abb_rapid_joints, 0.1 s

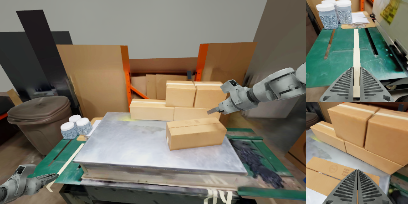R joints -16 -76 -18 -114 95 -68 -12, 619 -282 185, 62 28 -74, 41 -91 0, 0. L joints 67 47 -19 -64 -23 15 -43, 473 605 -144, 69 -13 -71, -18 -98 0, 16. Base. Camera 59 28 577, 87 0 -50, -1 -100 -1
T_ROB_R: MoveAbsJ [-15.7,-75.5,-17.6,-113.6,95.0,-67.9,-12.2], vmax, fine, tool0;
T_ROB_R: g_MoveTo 0.0;
T_ROB_L: MoveAbsJ [67.2,47.4,-19.3,-64.1,-23.1,14.7,-42.7], vmax, fine, tool0;
T_ROB_L: g_MoveTo 16.2;
Set_base [0.0,0.0,0.0];

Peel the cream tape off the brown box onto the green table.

T_ROB_L: MoveAbsJ [65.1,46.7,-17.6,-60.6,-22.1,12.3,-43.0], vmax, fine, tool0;
T_ROB_L: g_MoveTo 1.8;
